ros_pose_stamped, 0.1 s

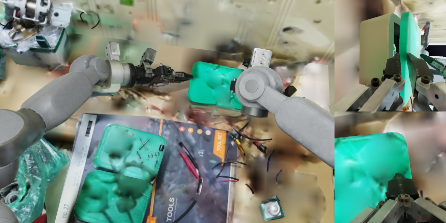R 637 -171 76, 48 -6 -87, -13 -99 -1, 0. L 659 -13 80, 25 -88 -39, -6 -42 91, 11. Camera 115 16 1010, 42 3 -91, 6 -100 0
right_pose: {position: {x: 0.6370, y: -0.1706, z: 0.0761}, orientation: {x: 0.966, y: -0.066, z: 0.250, w: 0.014}}
right_gripper: {position: 0.0000}
left_pose: {position: {x: 0.6595, y: -0.0128, z: 0.0803}, orientation: {x: 0.833, y: 0.045, z: 0.123, w: 0.537}}
left_gripper: {position: 0.0111}

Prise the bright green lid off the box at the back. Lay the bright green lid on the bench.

right_pose: {position: {x: 0.6329, y: -0.1705, z: 0.0700}, orientation: {x: 0.968, y: -0.064, z: 0.243, w: 0.016}}
left_pose: {position: {x: 0.6621, y: -0.0139, z: 0.0843}, orientation: {x: 0.830, y: 0.046, z: 0.126, w: 0.541}}
left_gripper: {position: 0.0000}
